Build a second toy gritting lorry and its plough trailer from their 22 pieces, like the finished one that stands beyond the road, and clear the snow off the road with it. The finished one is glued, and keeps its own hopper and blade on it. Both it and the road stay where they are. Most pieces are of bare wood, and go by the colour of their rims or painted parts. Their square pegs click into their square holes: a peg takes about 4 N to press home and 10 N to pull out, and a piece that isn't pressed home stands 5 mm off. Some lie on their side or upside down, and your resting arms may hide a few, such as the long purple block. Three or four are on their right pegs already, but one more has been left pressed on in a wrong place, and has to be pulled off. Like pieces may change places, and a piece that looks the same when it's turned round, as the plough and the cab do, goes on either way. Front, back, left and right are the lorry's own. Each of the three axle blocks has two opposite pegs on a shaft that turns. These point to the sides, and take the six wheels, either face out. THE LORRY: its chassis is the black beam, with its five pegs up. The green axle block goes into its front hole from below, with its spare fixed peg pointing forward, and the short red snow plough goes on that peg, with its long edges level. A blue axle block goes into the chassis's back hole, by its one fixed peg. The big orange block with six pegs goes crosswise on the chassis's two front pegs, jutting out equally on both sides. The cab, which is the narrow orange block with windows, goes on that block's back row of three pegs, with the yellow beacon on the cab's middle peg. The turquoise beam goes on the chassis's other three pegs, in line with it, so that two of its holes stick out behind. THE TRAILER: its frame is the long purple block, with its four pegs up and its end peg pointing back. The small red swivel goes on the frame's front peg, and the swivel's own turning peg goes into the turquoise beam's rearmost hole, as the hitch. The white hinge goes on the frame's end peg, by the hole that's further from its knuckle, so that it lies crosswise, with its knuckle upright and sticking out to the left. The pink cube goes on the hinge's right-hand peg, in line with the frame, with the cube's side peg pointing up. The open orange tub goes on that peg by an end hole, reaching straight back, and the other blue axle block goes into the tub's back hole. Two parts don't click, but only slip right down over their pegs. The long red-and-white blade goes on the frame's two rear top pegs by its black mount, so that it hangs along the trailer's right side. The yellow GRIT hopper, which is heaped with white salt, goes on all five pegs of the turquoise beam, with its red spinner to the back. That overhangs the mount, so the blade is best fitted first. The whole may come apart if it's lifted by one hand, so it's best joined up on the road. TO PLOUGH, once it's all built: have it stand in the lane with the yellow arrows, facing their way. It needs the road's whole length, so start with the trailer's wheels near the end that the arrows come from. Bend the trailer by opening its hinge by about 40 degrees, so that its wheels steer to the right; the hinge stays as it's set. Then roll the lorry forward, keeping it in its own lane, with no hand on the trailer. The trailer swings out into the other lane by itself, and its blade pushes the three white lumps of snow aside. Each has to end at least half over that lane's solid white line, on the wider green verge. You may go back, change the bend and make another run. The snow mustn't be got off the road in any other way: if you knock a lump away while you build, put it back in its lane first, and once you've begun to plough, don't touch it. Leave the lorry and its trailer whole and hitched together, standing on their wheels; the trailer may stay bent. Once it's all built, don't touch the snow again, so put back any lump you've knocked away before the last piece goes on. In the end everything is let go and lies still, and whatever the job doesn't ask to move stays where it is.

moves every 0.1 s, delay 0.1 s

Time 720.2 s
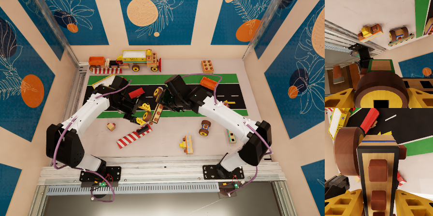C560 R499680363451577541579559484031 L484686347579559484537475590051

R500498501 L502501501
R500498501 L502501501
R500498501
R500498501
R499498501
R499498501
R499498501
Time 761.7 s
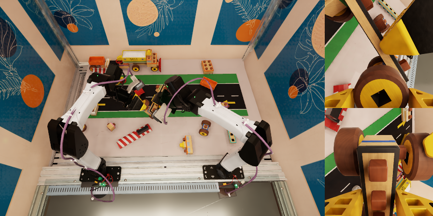C560 R493679361436570533435429525031 L480677357580559490533442425051

L497501495
L497501495
L497501495
L497501495
L497501495
L497501495
L498501497
L498501498
L499502500
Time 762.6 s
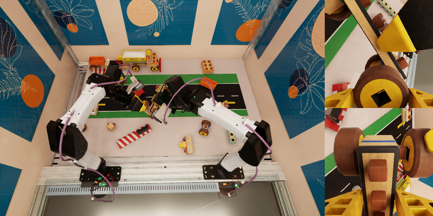C560 R493679361436570533435429525031 L480676356580559490533442425051

L499502500
L499502500
L499502500
L498502500
L498502500501500501490
L498502500
L498502500
L498501500
L498501501
L498501501
L498501501
L498501501
L498502501
L499501501
L499501501
L499502501
L499502501
L498501501
L498501501
L499501501
L499502500
L499501501
L498502501
L499501501
L499501501
L499501501
L499502501
L499501501
L499501501
L499501501
L499502501
L499502501502501501490
L499502501
L499502501
L499502501
L499502501
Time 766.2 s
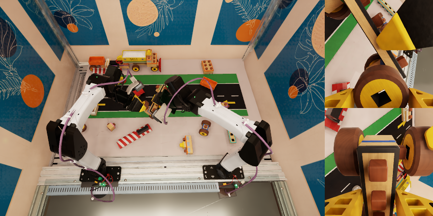C560 R493679361437570533435429525031 L480677355580559490533443425051

L499502501
L499501501
hold
hold
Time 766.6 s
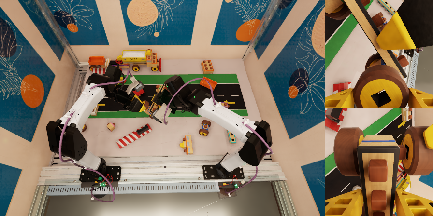C560 R493679361436570533435429525031 L480677356580559491533444424051

hold
L502501499500501500490
L505501497
L505501497500501499490
L505501498
L504501498
L505501498
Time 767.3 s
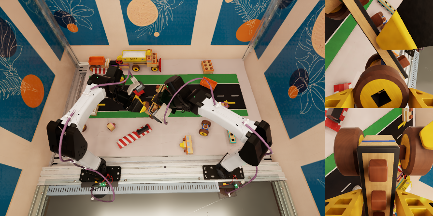C560 R493679361437570533434429525031 L480678355580559490532445423051

L505502497
L504500498
L503499498
L500499499
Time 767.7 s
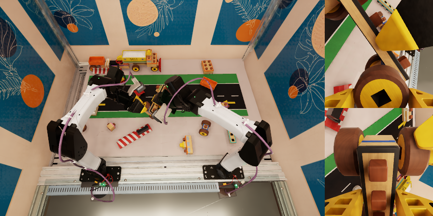C560 R493679361437570533434429525031 L481678355580559490531445422051

L498500501
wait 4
R498497501 L502503499497499500490
R497493502501500502490 L504506498497499500490
R494487504503500505490 L504508497496499500490
R490481505504499508490 L503509496495499501490
R486474506506499511490 L502510495495499502490
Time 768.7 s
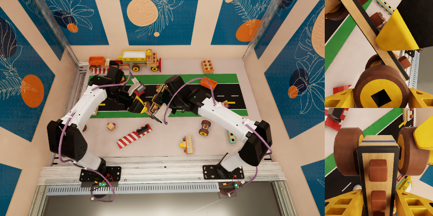C560 R493679361437571533434429525031 L481678355581558490531445423051

R483467508508498513490 L502511494494499503490
R481462509509498515490 L502512493494500503490
R479456510510498517490 L502513493494500504490
R479456510510498517490 L502513493493500501490
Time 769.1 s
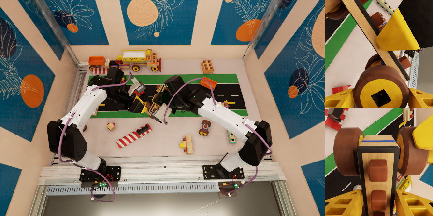C560 R493679361437570533434429525031 L481679355581558490531444423051

R479457509510498517490 L502513493492500499490
R480457509510498517490 L502512493494498501490
R480458509510498517490 L501511493497496503490
R480458509510498517490 L501510493497498507490
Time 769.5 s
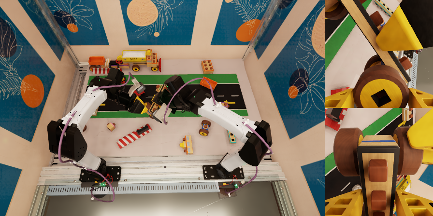C560 R493679361437570533434429525031 L482679355582556491530444423051

R480458509509498517490 L501510494496501511490
R481458510509499516490 L502510496493504509490
R481458510509499516490 L502510497490505506490
R487472507506499511490 L501509498492503502490
